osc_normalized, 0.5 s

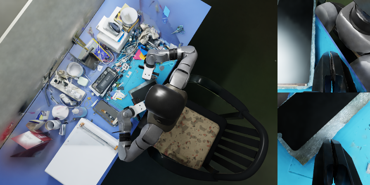R 141 -116 31, -13 61 -78, 98 20 -1, 0. L 80 26 30, -43 -60 -67, -81 58 0, 0. Camera 96 91 1228, 4 -10 -99, -89 -46 1

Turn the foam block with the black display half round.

[0.001, 0.002, -0.001, 0.001, 0.001, -0.001, 1.00, -0.002, 0.002, 0.002, 0.000, 0.000, 0.000, 1.00]
